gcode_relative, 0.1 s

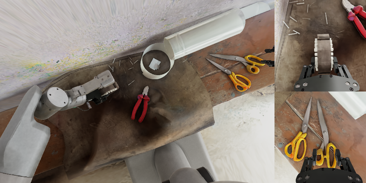R 319 -505 124, 34 38 -86, 75 -67 0, 41. L 414 174 102, 7 -41 -91, -98 -17 1, 39. Camera 318 56 767, 7 -3 -100, -34 -94 0

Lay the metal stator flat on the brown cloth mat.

T1 G91 G1 X0.0 Y0.0 Z0.0 A0.0 B0.0 C0.0 S41.5
T2 G91 G1 X0.1 Y-0.1 Z0.5 A0.0 B0.0 C0.0 S0.0
